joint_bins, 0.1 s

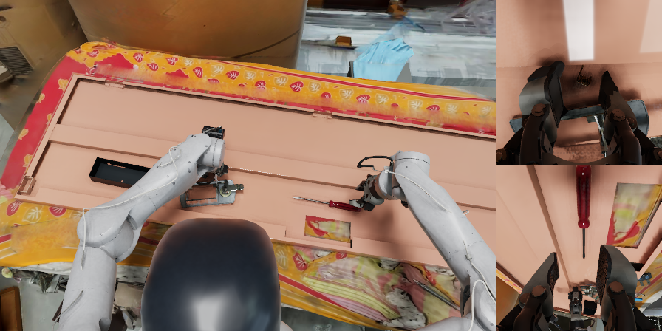R joints 36 -25 -36 -89 157 54 -43, 473 -355 139, 20 20 -96, -97 15 -17, 38. L joints 8 -81 -12 -52 17 33 -71, 582 80 47, 25 -1 -97, -13 -99 -2, 33. Camera 24 -49 1146, 47 2 -88, 5 -100 1

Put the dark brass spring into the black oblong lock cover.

128 128 128 128 128 128 128 83 126 129 133 127 123 130 131 55
